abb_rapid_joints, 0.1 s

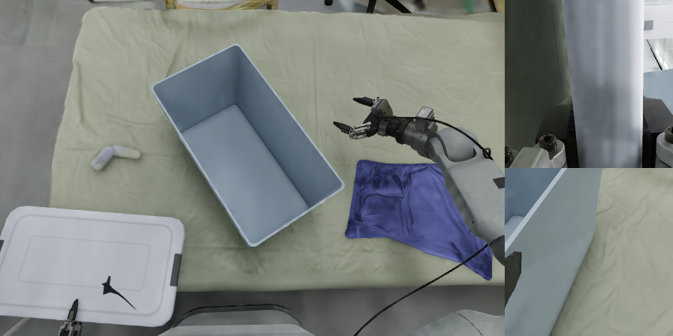R joints 29 21 -81 73 77 1 -44, 632 -307 393, 57 68 -47, 77 -64 1, 100. L joints 102 -63 -40 -43 -98 26 81, 124 498 68, 99 -10 -8, 8 0 100, 22. Camera 150 -6 1267, 33 -4 -94, -2 -100 4
T_ROB_R: MoveAbsJ [28.6,20.8,-80.6,73.0,77.2,1.2,-43.8], vmax, fine, tool0;
T_ROB_R: g_MoveTo 100.2;
T_ROB_L: MoveAbsJ [101.8,-63.4,-39.6,-42.7,-97.9,26.1,81.4], vmax, fine, tool0;
T_ROB_L: g_MoveTo 22.0;

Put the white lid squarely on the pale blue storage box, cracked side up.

T_ROB_R: g_MoveTo 100.4;
T_ROB_L: MoveAbsJ [109.8,-62.3,-43.0,-57.2,-103.4,26.3,78.2], vmax, fine, tool0;
T_ROB_L: g_MoveTo 0.0;
